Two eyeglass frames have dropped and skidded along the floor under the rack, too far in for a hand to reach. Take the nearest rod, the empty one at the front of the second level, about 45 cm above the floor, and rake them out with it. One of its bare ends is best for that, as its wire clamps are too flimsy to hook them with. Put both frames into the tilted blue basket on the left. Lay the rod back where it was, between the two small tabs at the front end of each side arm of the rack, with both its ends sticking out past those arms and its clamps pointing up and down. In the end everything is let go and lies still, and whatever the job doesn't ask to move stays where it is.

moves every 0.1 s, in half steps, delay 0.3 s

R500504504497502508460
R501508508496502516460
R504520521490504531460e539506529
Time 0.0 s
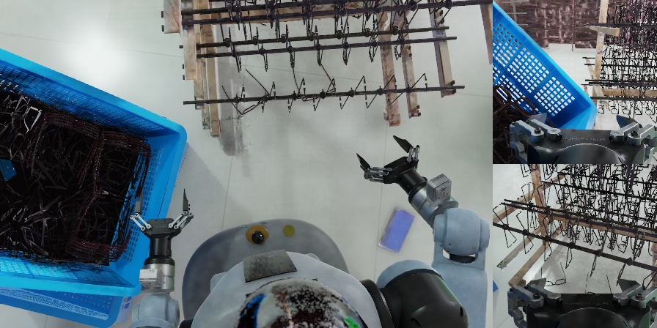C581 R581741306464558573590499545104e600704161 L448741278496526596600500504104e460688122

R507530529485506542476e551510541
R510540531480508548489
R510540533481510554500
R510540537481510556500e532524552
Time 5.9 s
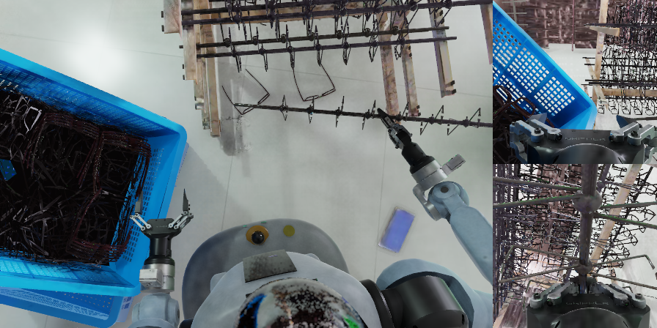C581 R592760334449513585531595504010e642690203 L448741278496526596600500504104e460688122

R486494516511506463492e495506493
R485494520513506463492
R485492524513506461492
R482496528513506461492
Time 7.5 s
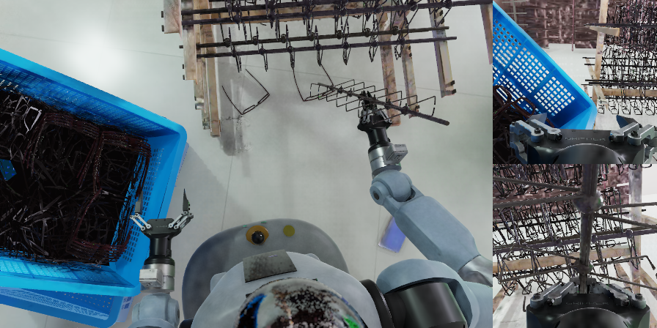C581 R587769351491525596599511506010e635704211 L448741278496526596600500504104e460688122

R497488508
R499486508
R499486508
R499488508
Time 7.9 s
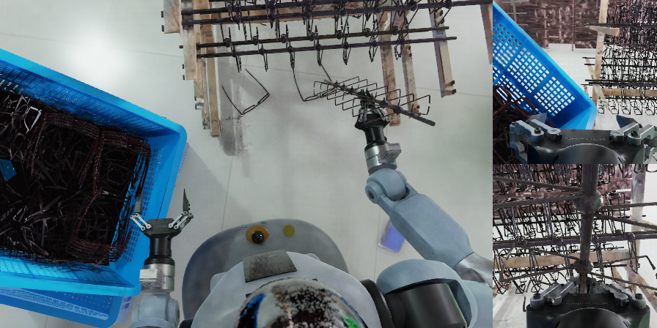C581 R587769352493525597600506505010e634706212 L448741278496526596600500504104e460688122

R499488508
R497486506
R497486506
R497486506
R497486506
R497486506
R497486506
R497488506
R497490506
R500494504
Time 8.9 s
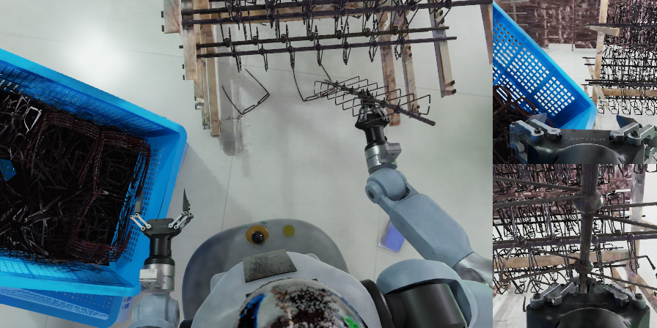C581 R587769352493524597600506505010e634706212 L448741278496526596600500504104e460688122

R500496502
R500496502
R500496502
R500496502
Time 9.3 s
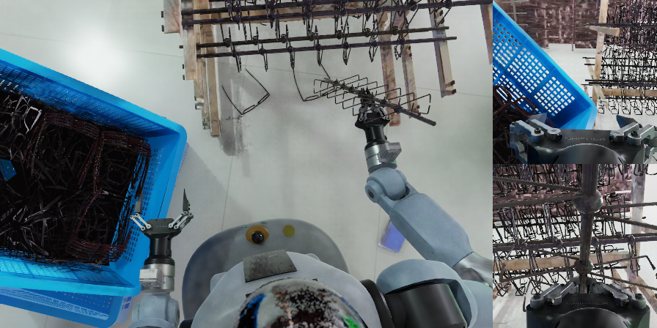C581 R587768353493524597600506505010e634706212 L448741278496526596600500504104e460688122

R500496502
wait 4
R488502497
R479502491
R450510478
R431514469
R435532472
R454544482
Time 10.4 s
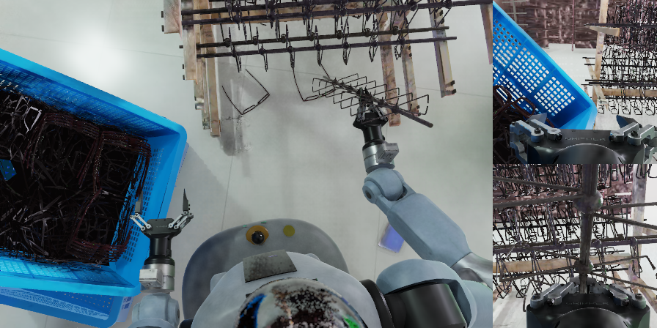C581 R584767352494522597600506505010e632708212 L448741278496526596600500504104e460688122

R481562488
R495572487e463532487
R500562480e470524482
R501550474
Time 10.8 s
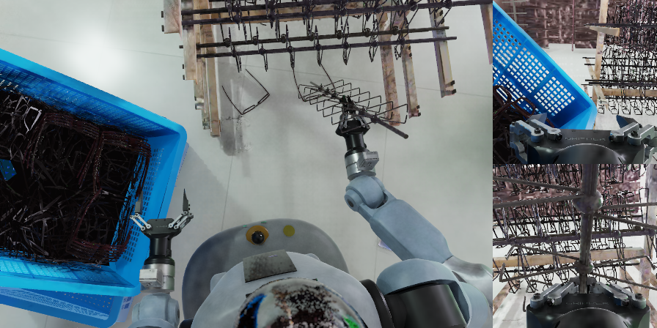C581 R573773348493522597600507506010e627714210 L448741278496526596600500504104e460688122

R498536468
R493534461
R494522453
R494514451
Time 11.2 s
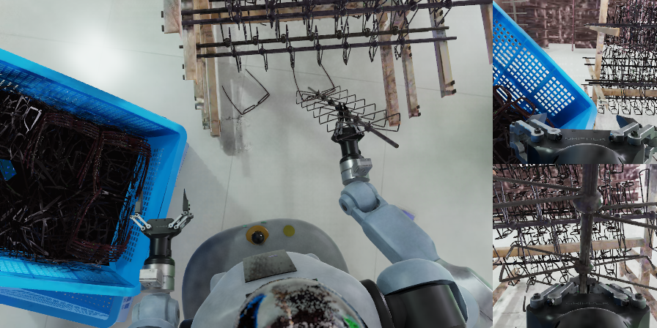C581 R573782345493522597600506505010e622718208 L448741278496526596600500504104e460688122

R493508445494498499492
R493506441494496497492
R504504436495496495492e515470458
R514504433495496495492e516466454
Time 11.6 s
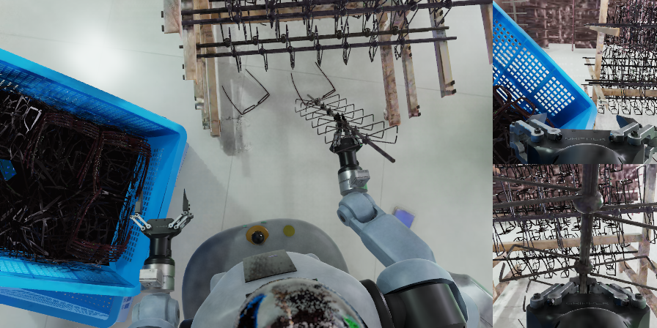C581 R572784337494522597600506505010e622716204 L448741278496526596600500504104e460688122

R524504432492496497492
R530504435492496497492
R534502436493498495492
R536504436495498495492e521452462
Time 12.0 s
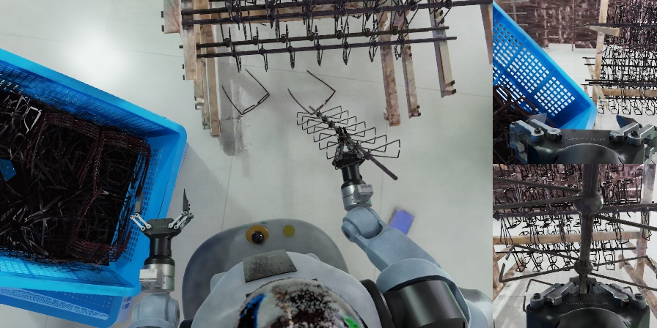C581 R573783326492525597600504508010e625711197 L448741278496526596600500504104e460688122

R538504438495496495492e517452460
R542504439493496495492
R543502441493496495492
R541502441492496497492
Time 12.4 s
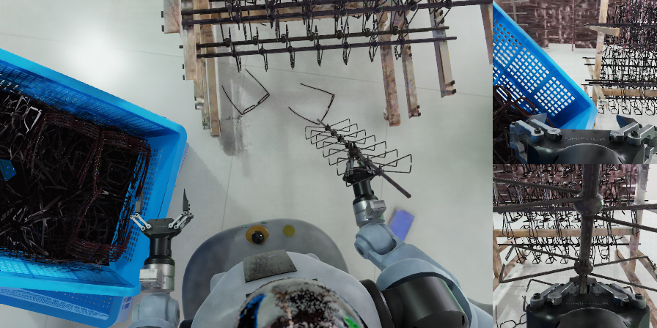C581 R580782315490528596600501510010e631701191 L448741278496526596600500504104e460688122

R540504438492498497492e507450463
R542504439492498497492e500454454
R544504439492498497492
R546504439493498495492
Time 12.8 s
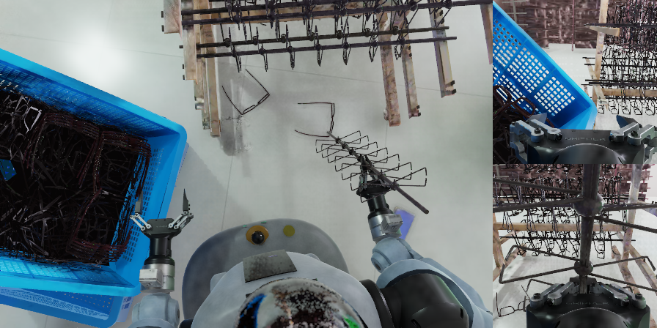C581 R588781305488531594599499513010e635691187 L448741278496526596600500504104e460688122

R544504439493496495492e498454466
R542504437492496497492e487458454
R548506435492500497492
R548506437493500495492
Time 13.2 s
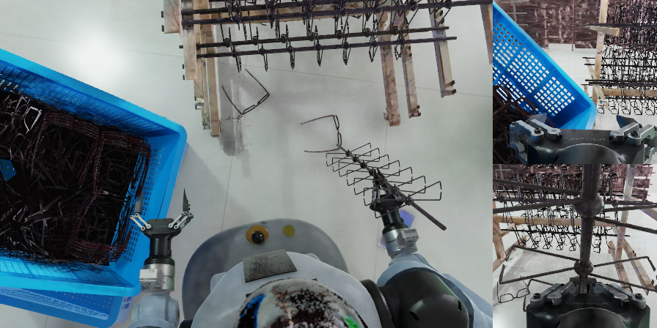C581 R596780294487534593599498515010e637681181 L448741278496526596600500504104e460688122

R541506441493498495492e484466462
R537506444494498497492e473472454
R534508456
R526510469494500497492
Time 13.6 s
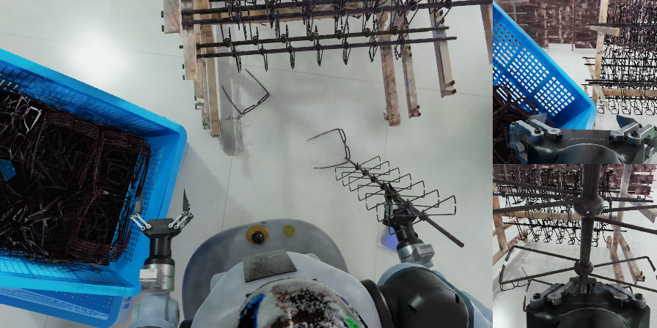C581 R603779284485537592598496517010e635673174 L448741278496526596600500504104e460688122

R514508482e483496478
R508510487e481502477
R507510489
R505510491
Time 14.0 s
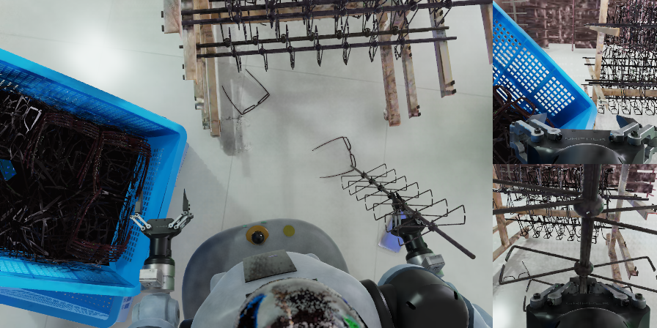C581 R607779278484538591598496519010e633670169 L448741278496526596600500504104e460688122

R505510491
R505510491
R505510491
R505510491
R503508490
R503508492
R503508492
R503508494
R503508494
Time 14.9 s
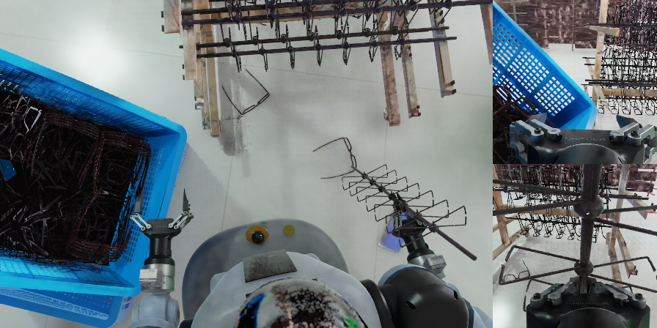C581 R608779277484539591598495519009e631670167 L448741278496526596600500504104e460688122

R503508494
R503508494
R503508494
R503506494
R503506494
R502504496
R502504496
R500504496
R500504496
R500504496
R500504496
R500504496
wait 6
R500484500
R500468500
R497428506e476454463
R492392515506500503492e467434454
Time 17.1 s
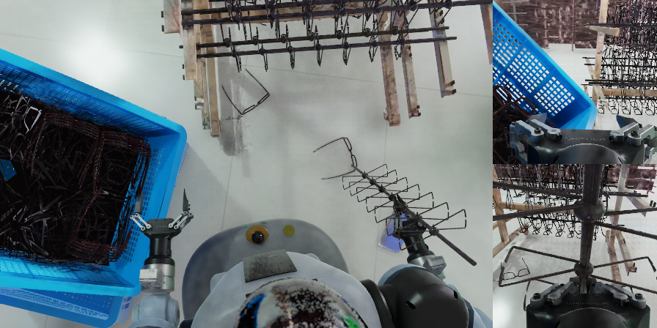C581 R608780276485540590598495518010e630669166 L448741278496526596600500504104e460688122

R468400550507502505492
R440430581505498505492
R413448606505496509492e499548508
R407456620507498509492e498576514
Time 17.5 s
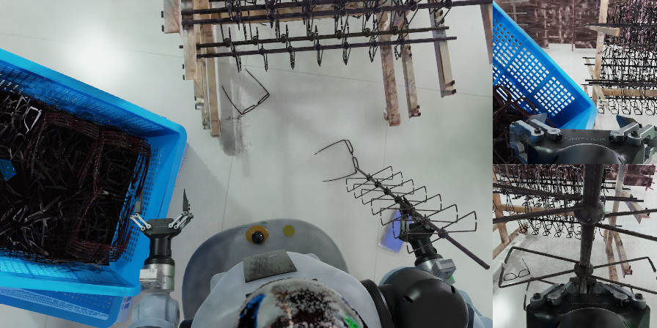C581 R609770275486543589598496517010e627662161 L448741278496526596600500504104e460688122

R403458621509500509492
R399460619507498509492
R392462612507496511492
R392464608507498511492
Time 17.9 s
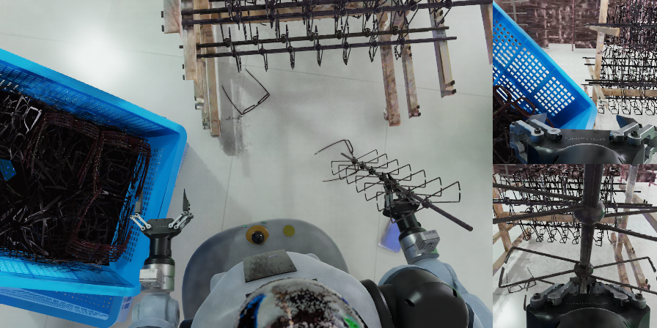C581 R595765292485544588599499517009e627670163 L448741278496526596600500504104e460688122

R387470599507498509492e471620553
R386470595507498509492e459622557
R382472590507498509492
R383476586507498509492
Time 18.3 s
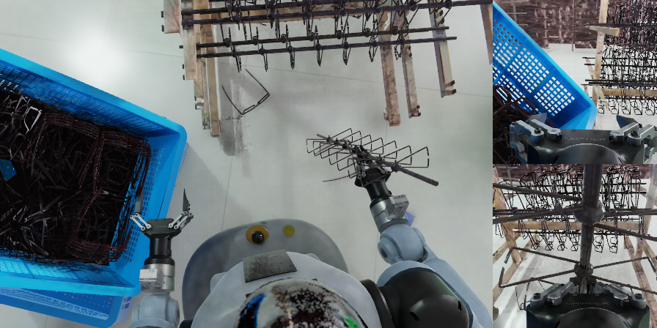C581 R576765311483545588598503517010e627690174 L448741278496526596600500504104e460688122

R381482582505500509492
R382482578505500507492
R381482580505500507492
R382484578505500509492e402580575
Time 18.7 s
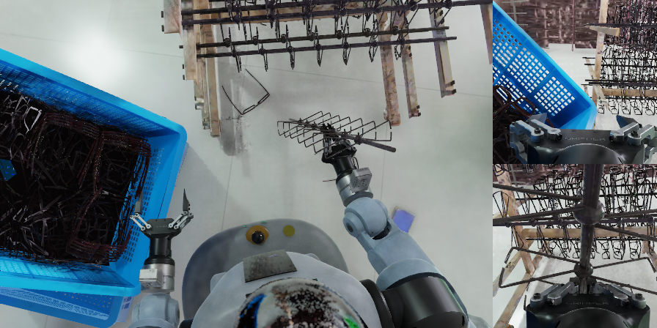C581 R554765327480544588598507518009e617712186 L448741278496526596600500504104e460688122

R390484575505500509492e410566574
R401486569503500506492
R431486552
R455482537503500504492
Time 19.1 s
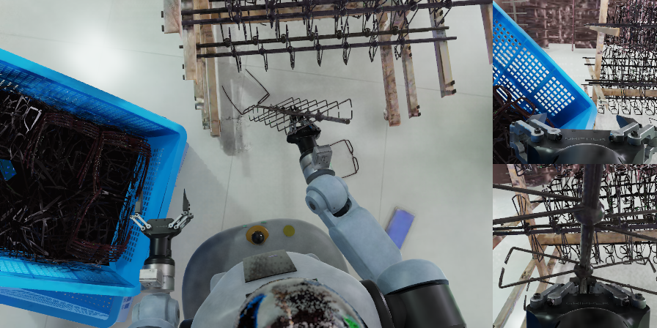C581 R530766340479544587598511518010e600729200 L448741278496526596600500504104e460688122

R483482522e500504530
R494480515506502503492e511500522
R499478512506502503492
R499480510
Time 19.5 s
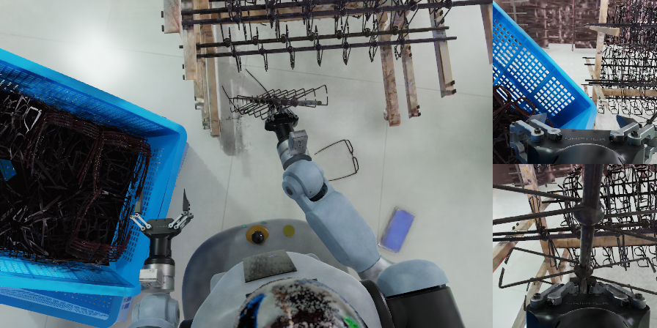C581 R518767347477545587597513519010e590735209 L448741278496526596600500504104e460688122

R501478510
R501478510506500503492
R501478510506500503492
R501478510
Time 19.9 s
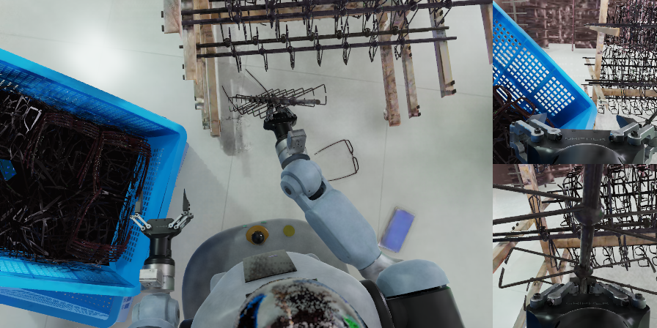C581 R517767348478544587597513518010e591735211 L448741278496526596600500504104e460688122

R501478510
R501478510
R501482508
R501486506
R500492502
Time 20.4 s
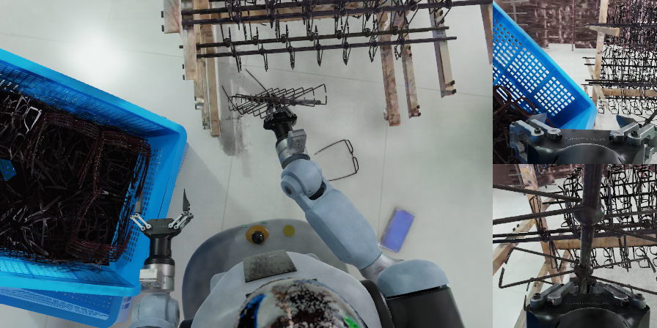C581 R517766348477544587597513519010e591735211 L448741278496526596600500504104e460688122

R500496500
hold
hold
hold
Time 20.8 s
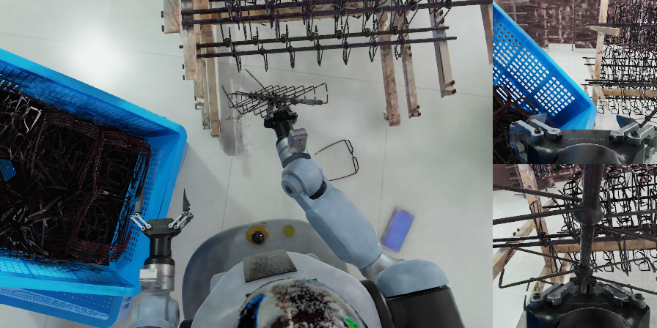C581 R517765349477542588597513519010e591735212 L448741278496526596600500504104e460688122

hold
R500512500
R500522500
R498552496
R497574494e511498511
R500574484e515496508
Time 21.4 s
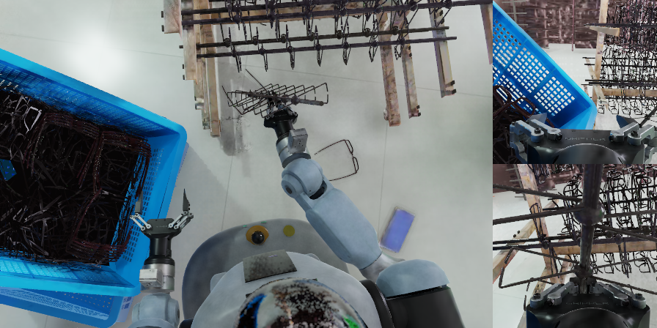C581 R517765349477541588597514519010e592735212 L448741278496526596600500504104e460688122

R503562476
R504540470
R503538462
R507522457
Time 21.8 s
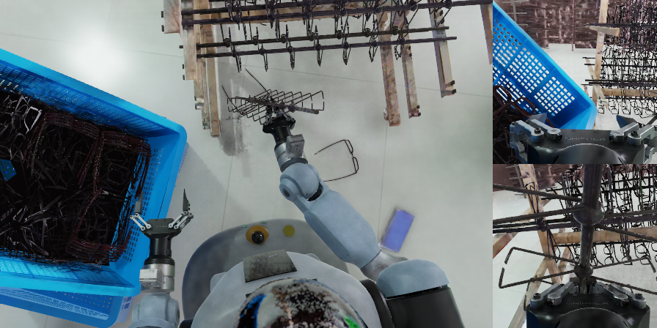C581 R517775348477541588597514519010e593735212 L448741278496526596600500504104e460688122

R510512453e532484482
R526504453498492500492e559472481
R538504452496484500492
R558502453496482500492
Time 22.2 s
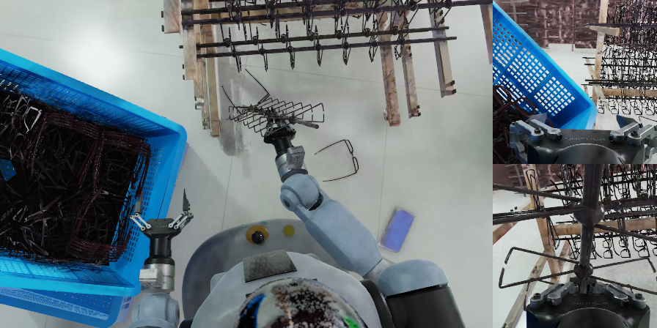C581 R518780341478541588597514518010e597733208 L448741278496526596600500504104e460688122

R564502451496482500492
R568504452496480500492
R568504454496480500492
R568504454496480500492
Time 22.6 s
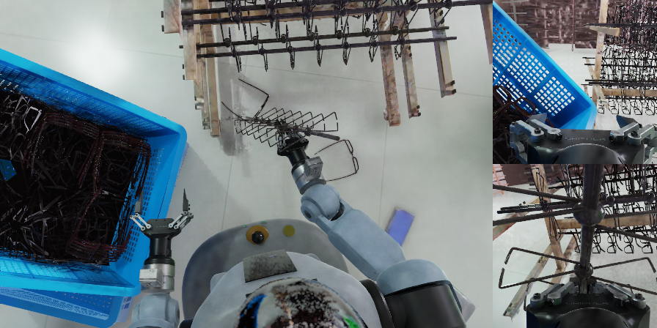C581 R526780331468543585595514529010e611724204 L448741278496526596600500504104e460688122

R566504456494482499492e564426486
R566504458494482499492e558426489
R566506458494482497492
R566506458496480498492
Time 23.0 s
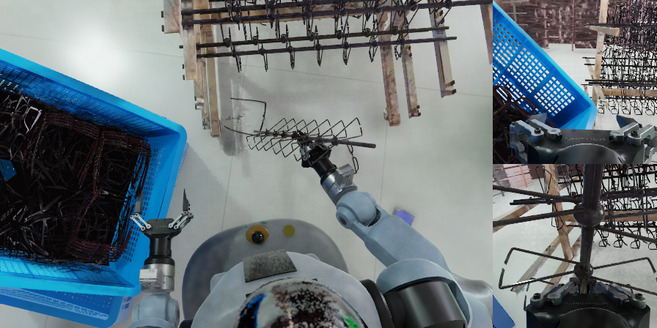C581 R539780322455544578589516542010e628709202 L448741278496526596600500504104e460688122

R563508459496480498492
R563510459494482497492
R561510459494482497492
R557508461496482498492e524446505
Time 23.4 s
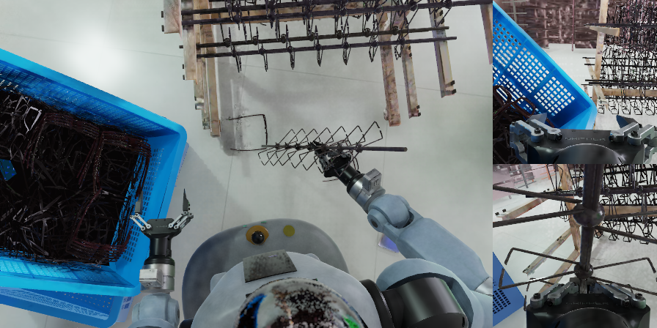C581 R550779314444546569582517555010e639695202 L448741278496526596600500504104e460688122

R555510464496484498492e518454504
R541508477496492498492
R530508486498496496492
R517508492
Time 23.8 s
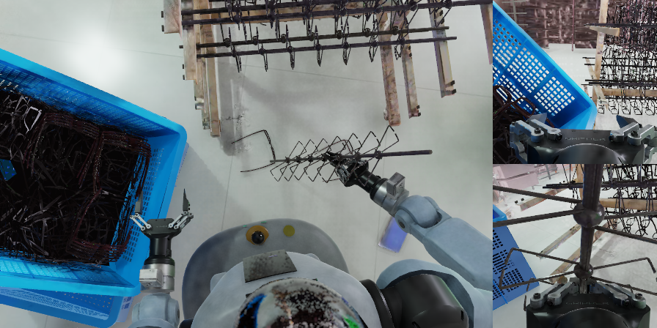C581 R559779306435547560573518566010e646683205 L448741278496526596600500504104e460688122

R513510495
R510510499
R510510499
R510510499
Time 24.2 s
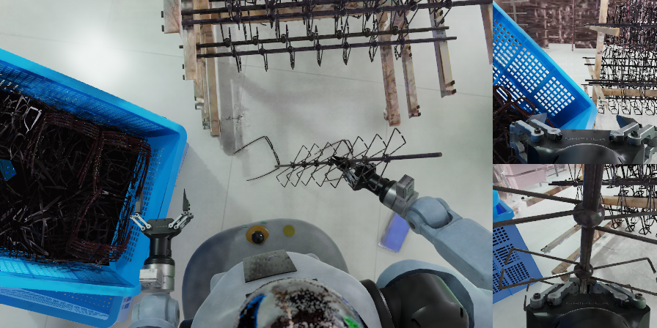C581 R563779303433548557571518568010e647679205 L448741278496526596600500504104e460688122

R510510499
R510510499
R508508499
R508508499
R506506499
R506506499
R506506499
R506506499
R506506499
R506506499
R504504498
R504504498
R502504498
R502504498
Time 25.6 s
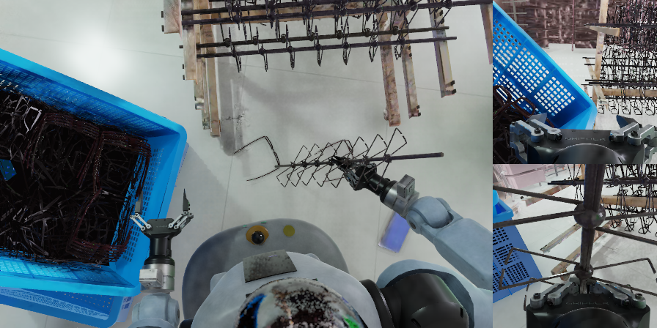C581 R564779303433548557571518568010e648678205 L448741278496526596600500504104e460688122

R502504498
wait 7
R502488498
R502474498
R498434502
R489400505502498504492
R490406513496500518492
R504434519490506529492e498488482
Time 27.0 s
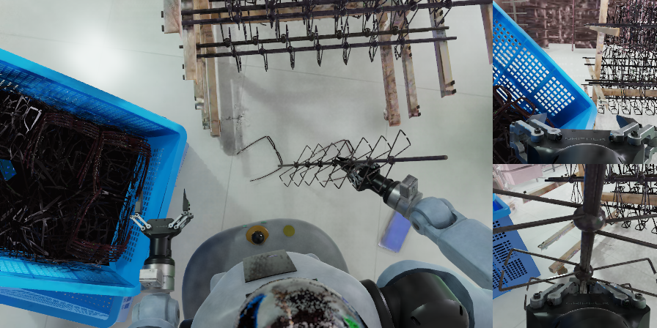C581 R567778303435551557572517567010e649675206 L448741278496526596600500504104e460688122

R525464527486510535492e494514485
R538474537485514537492
R541478543485514538492
R539480541485514538492
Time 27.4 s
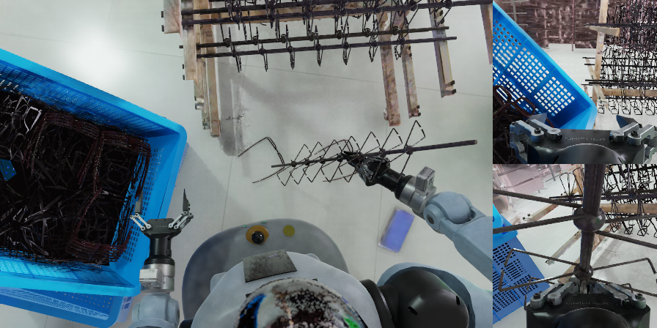C581 R568765305431546556571531563009e650667205 L448741278496526596600500504104e460688122

R537482541485514538492
R533480540485514538492
R530480538485514538492
R527478540485514538492
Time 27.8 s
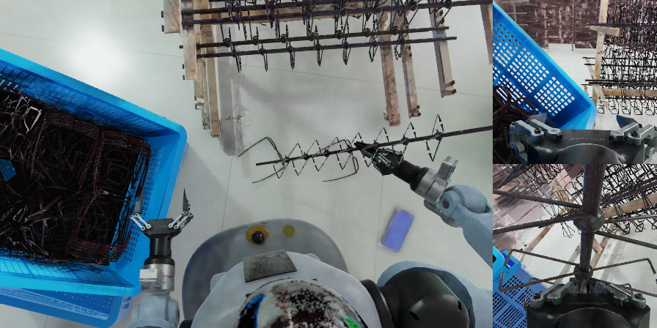C581 R577762311426535558565557549010e649672206 L448741278496526596600500504104e460688122

R523478539485514538492
R519476541485514538492
R516476538485514538492e482548498
R514476538485514540492e480548496
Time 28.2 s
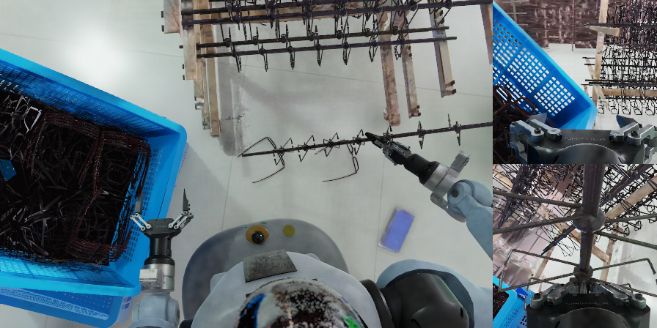C581 R584761318425523561552579533010e648679207 L448741278496526596600500504104e460688122

R511474540485514540492
R509474539487514539492
R501474540487512537492
R493478539488510535492
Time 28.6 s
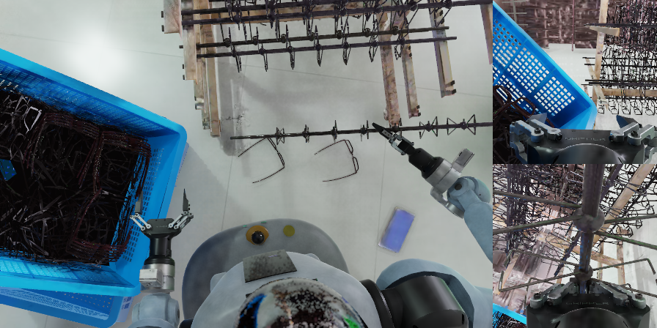C581 R588759324427513567531594516010e645687207 L448741278496526596600500504104e460688122

R472476547491504527492
R456478551493500521492e495522540
R431478556500494514492e493524556
R414482558503488508492
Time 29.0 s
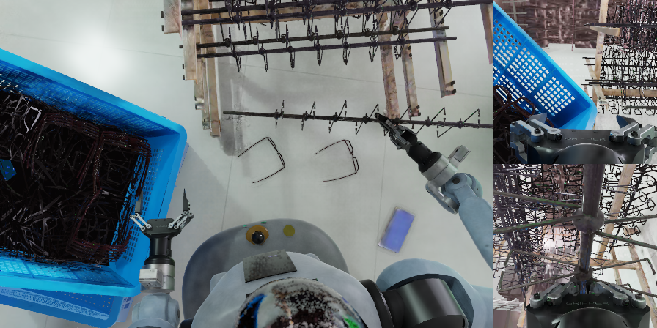C581 R588757331430505571509600502010e642694210 L448741278496526596600500504104e460688122

R406484559503486504492
R408484559505486505492
R425486549505490505492e482526562
R445490542505494505492e489512557
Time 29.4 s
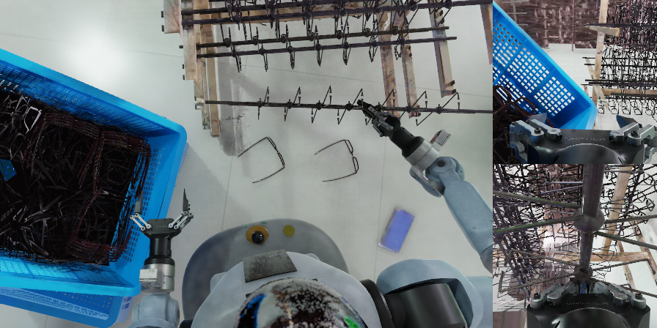C581 R575758341426503567502600498010e639699218 L448741278496526596600500504104e460688122

R464492528504496502492
R475486521
R486484512
R491482509e502494514
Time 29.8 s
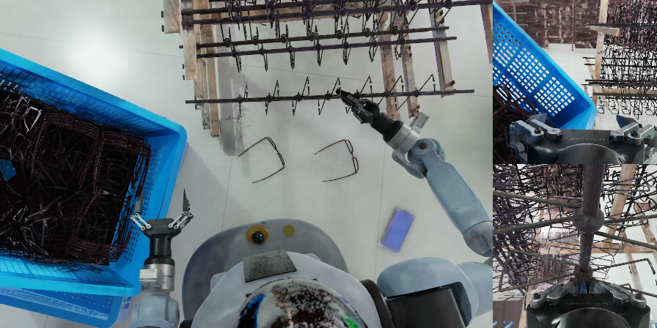C581 R563759348422502562502600499010e636705228 L448741278496526596600500504104e460688122

R493480507e505492513
R495478507
R495478507505500505492
R493478507505500505492
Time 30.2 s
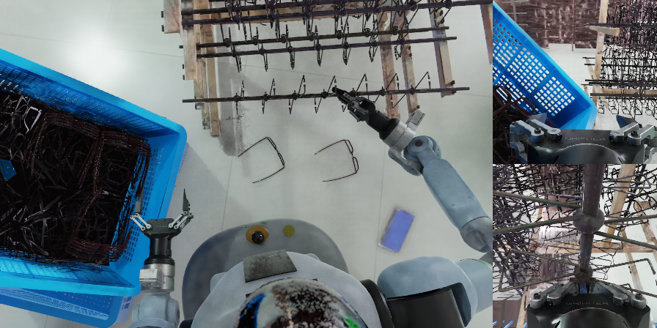C581 R561761349421503562502600498010e635705230 L448741278496526596600500504104e460688122

R493478507
R493478505
R493478505
R491478505
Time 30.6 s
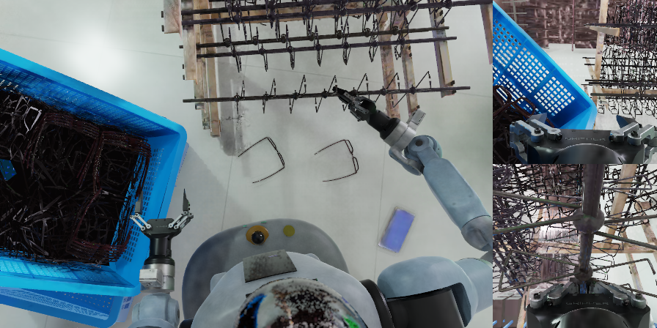C581 R561760350421502562502600499010e635705231 L448741278496526596600500504104e460688122

R491478505
R493478505
R493478505
R493478507504496502492
R495478509504494502492
R499486512506496503492
R497492510505500505492e503490525
R493496505e505488525
R494496503
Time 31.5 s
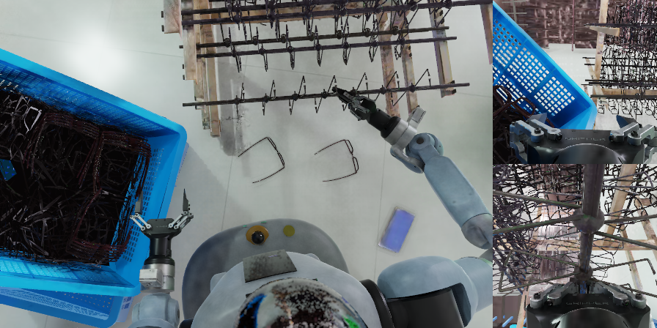C581 R561760350420503559502600499010e635704233 L448741278496526596600500504104e460688122

R497492508
R495494507
R493494505e502494516
R491488507e504492517
